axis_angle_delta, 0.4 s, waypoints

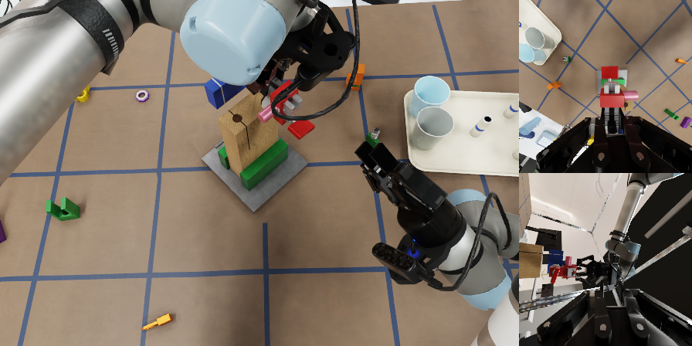R 407 -157 342, 49 64 58, -52 -32 79, 30. L 555 -24 307, 12 11 -99, -67 74 0, 27. Camera 170 -22 809, 41 3 -91, -2 -100 -4

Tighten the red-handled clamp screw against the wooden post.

right position: 3.8 1.7 -3.2; rotation: -0.64 -0.46 -0.62 41.8; gripper: 3.0
left position: 0.0 0.0 0.0; gripper: 0.0
